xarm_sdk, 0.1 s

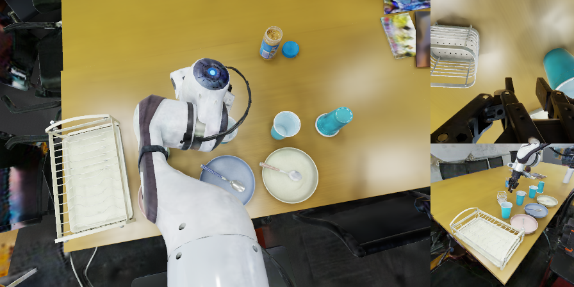R 690 -37 177, 14 27 -95, -84 54 3, 32. Camera 433 -97 864, 22 -3 -98, -22 -98 -2
arm.set_servo_cartesian([690.2, -36.9, 177.3, 178.1, 17.4, -123.5])
arm.set_gripper_position(307)

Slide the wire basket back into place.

arm.set_servo_cartesian([730.8, -53.5, 172.4, 179.9, 14.9, -129.6])
arm.set_gripper_position(308)
